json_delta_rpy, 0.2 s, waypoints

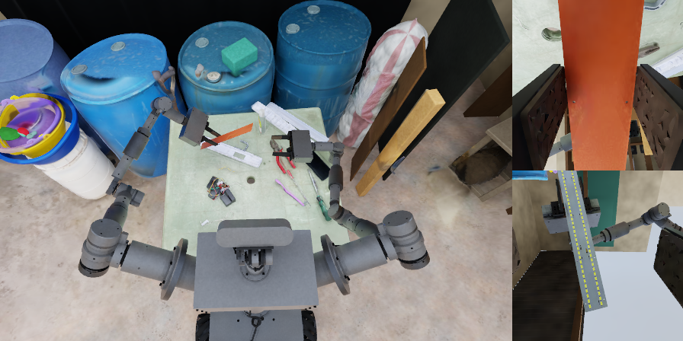R 538 -104 205, -1 100 9, -100 -1 0, 78. L 586 164 193, -10 -71 -70, 97 -23 10, 38. Camera -173 1 1326, 46 -1 -89, -3 -100 0

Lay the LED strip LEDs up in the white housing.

{"right": {"rotation": {"roll": 0.0, "pitch": 0.1, "yaw": 0.0}}, "left": {"position": {"x": -5.1, "y": -18.4, "z": 24.3}, "rotation": {"roll": -8.9, "pitch": 1.7, "yaw": 1.4}, "grip": 0.40}}
